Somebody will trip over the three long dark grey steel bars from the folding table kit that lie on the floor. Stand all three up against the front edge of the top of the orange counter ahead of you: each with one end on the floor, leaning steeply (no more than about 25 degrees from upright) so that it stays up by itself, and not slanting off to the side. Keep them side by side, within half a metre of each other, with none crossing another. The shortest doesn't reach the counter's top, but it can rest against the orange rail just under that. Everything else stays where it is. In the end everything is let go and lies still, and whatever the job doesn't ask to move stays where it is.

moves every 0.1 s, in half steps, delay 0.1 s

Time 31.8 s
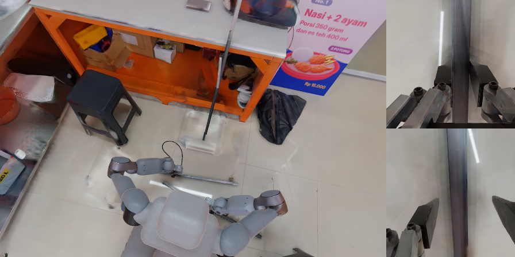C566 R549934284493600503545500589060e616791279 L485945346520598497487500401018e402814325

L502500495498500501483
L502500495500500500483
L502490495
L502480495
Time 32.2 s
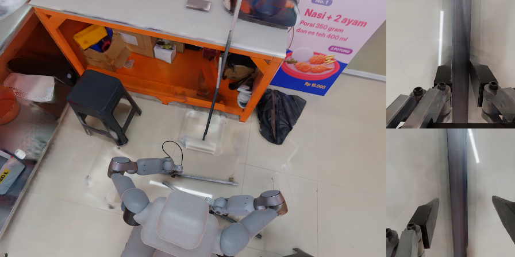C566 R549934284493600503545500589060e616791279 L485944345519598497487500401018e401813325

L504462500
L507446506
L510440509
L512440508e485464517
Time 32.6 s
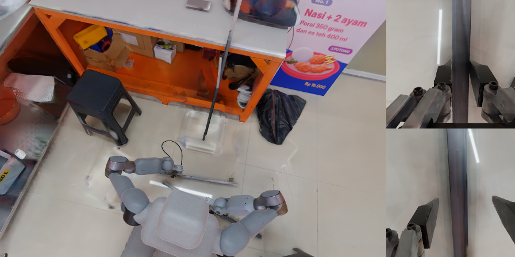C566 R549934284493600503545500589060e616791279 L484936344519598497487499401018e399810326

L511454506e491468516
L507468508
L503484503
L503492503
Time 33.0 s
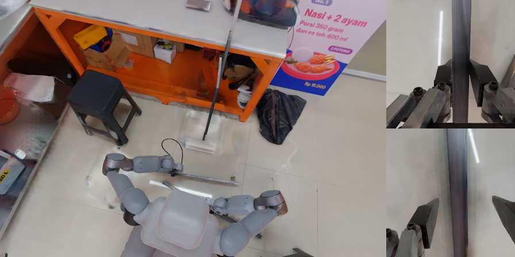C566 R549934284493600503545500589060e616791279 L485930345519598497487500401018e397806327

L503496503
L502496506
L504496505
L504496505
L503498503
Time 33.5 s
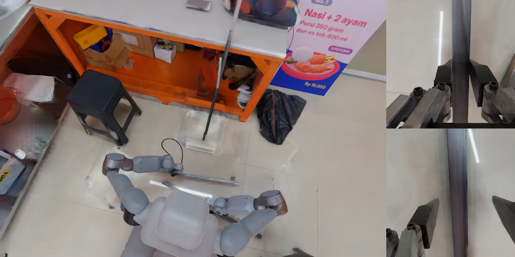C566 R549934284493600503545500589060e616791279 L485930345520598497487500401018e396805327

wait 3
L500486506499500496490
L501474513498498494490
L499456530499492492490
L502446540499488487490
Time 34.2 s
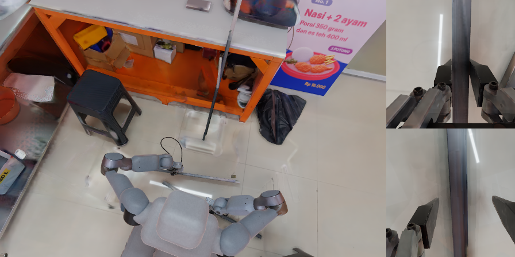C566 R549934284493600503545500589060e616791279 L485925347523597496489499401018e393802327

L505430552501482480490
L504420556500480478490e459452488
L502408561501476476490e456448485
L504400565503474475490
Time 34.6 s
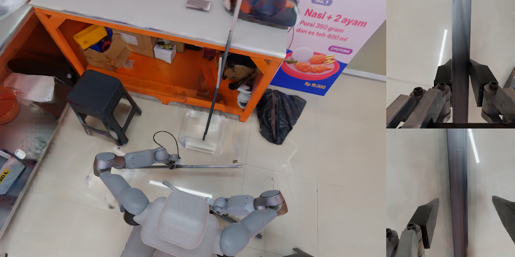C566 R549934284493600503545500589060e616791279 L486909358538592500504499400018e386794323

L503396563505472474490
L505394564506472472490
L503394559506474472490
L501394558508474476490
